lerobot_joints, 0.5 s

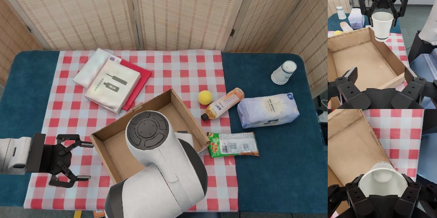R joints 13 -19 23 -150 7 133 74, 336 -10 213, 3 -3 -100, -100 -3 -3, 65. L joints -16 -22 40 -159 -44 113 91, 330 196 222, 4 -84 -54, -100 -4 0, 85. Camera 217 -30 869, 40 1 -92, 1 -100 -1
{"right_j1.pos": 13.4, "right_j2.pos": -18.9, "right_j3.pos": 23.5, "right_j4.pos": -150.0, "right_j5.pos": 6.9, "right_j6.pos": 132.8, "right_j7.pos": 74.1, "right_grip.pos": 77, "left_j1.pos": -15.8, "left_j2.pos": -22.0, "left_j3.pos": 39.7, "left_j4.pos": -159.1, "left_j5.pos": -44.5, "left_j6.pos": 112.8, "left_j7.pos": 90.7, "left_grip.pos": 100}

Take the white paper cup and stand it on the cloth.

{"right_j1.pos": 14.5, "right_j2.pos": -7.0, "right_j3.pos": 29.6, "right_j4.pos": -138.5, "right_j5.pos": 4.5, "right_j6.pos": 132.1, "right_j7.pos": 84.1, "right_grip.pos": 77, "left_j1.pos": -23.0, "left_j2.pos": -8.5, "left_j3.pos": 43.1, "left_j4.pos": -157.7, "left_j5.pos": -59.2, "left_j6.pos": 108.1, "left_j7.pos": 104.4, "left_grip.pos": 100}
